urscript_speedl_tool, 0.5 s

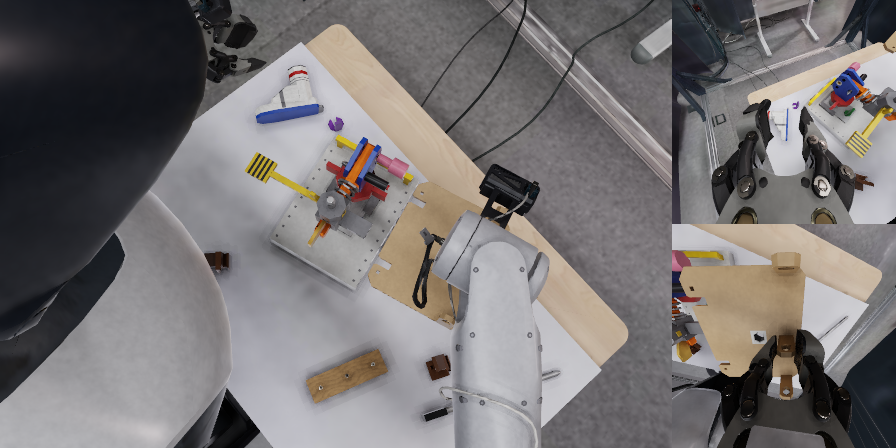R 194 893 185, 15 97 21, 87 -3 -50, 24. L -122 866 502, 85 47 23, 26 0 -97, 36. Camera 1115, 0 96 26, 100 0 0

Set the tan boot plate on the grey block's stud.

speedl(in_tool([0.051, -0.168, -0.092, 0.27, 0.03, -1.13]), a=5) # right
rq_move(255) # right
speedl(in_tool([0.000, 0.000, 0.000, 0.00, 0.00, 0.00]), a=5) # left
rq_move(178) # left
